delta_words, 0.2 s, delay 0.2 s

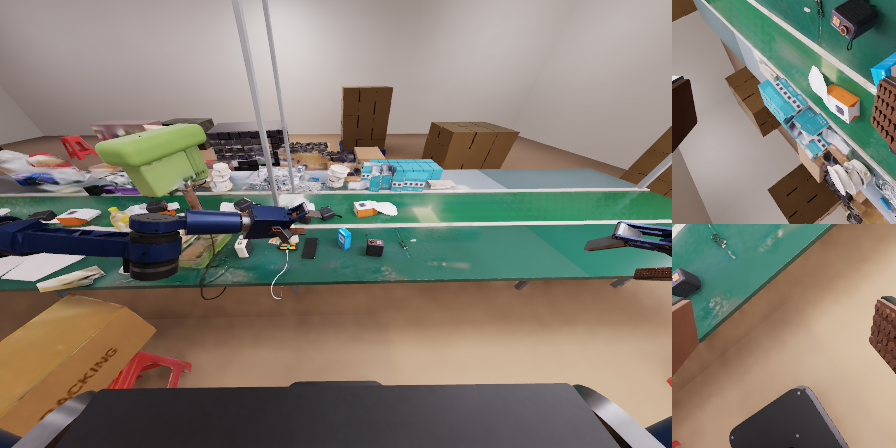R 510 267 233, 3 82 57, 78 34 -52, 75. L -70 334 431, 72 43 55, -58 80 12, 75. Base. Camera 760, 0 62 79, 100 0 0

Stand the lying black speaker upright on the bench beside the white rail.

R tipaway 0 L left 1 down 6 away 1 tipnear 1 ccw 1 B500500500
